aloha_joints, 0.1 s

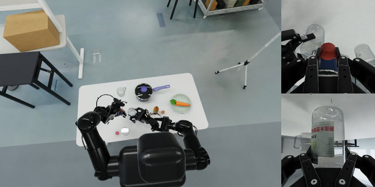R joints 46 2 3 68 -118 1 -20, 397 106 82, 57 68 -46, -76 65 1, 68. L joints -118 19 66 -97 46 -8 -6, 386 173 163, 27 -23 -93, 67 74 1, 31. Camera 46 40 1272, 40 -3 -92, -9 -100 -1
[-2.063, 0.329, 1.149, -1.691, 0.811, -0.145, -0.112, 0.36, 0.803, 0.032, 0.048, 1.189, -2.053, 0.020, -0.347, 0.78]

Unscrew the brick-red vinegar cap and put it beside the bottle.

[-1.984, 0.323, 1.186, -1.609, 0.984, -0.089, -0.226, 0.00, 0.803, 0.032, 0.048, 1.189, -2.053, 0.020, -0.347, 0.32]
